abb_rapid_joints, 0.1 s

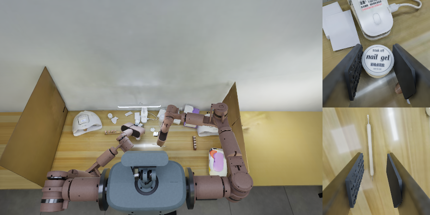R joints -9 92 -8 -70 83 72 -1, 403 -67 72, 6 13 -99, 97 -26 2, 27. L joints -100 -99 141 -93 18 66 -28, 553 81 26, 64 -31 -71, -43 -90 0, 33. Camera -182 -35 1380, 55 -3 -83, -2 -100 2
T_ROB_R: MoveAbsJ [-9.0,92.3,-7.5,-70.2,83.0,71.9,-1.5], vmax, fine, tool0;
T_ROB_R: g_MoveTo 26.7;
T_ROB_L: MoveAbsJ [-99.9,-98.9,140.8,-93.1,17.9,65.6,-28.0], vmax, fine, tool0;
T_ROB_L: g_MoveTo 33.0;

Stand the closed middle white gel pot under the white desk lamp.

T_ROB_R: MoveAbsJ [-9.3,93.3,-6.5,-67.4,85.3,73.2,-6.9], vmax, fine, tool0;
T_ROB_R: g_MoveTo 25.5;
T_ROB_L: MoveAbsJ [-99.7,-98.7,140.8,-93.0,18.2,65.1,-28.2], vmax, fine, tool0;
T_ROB_L: g_MoveTo 27.1;
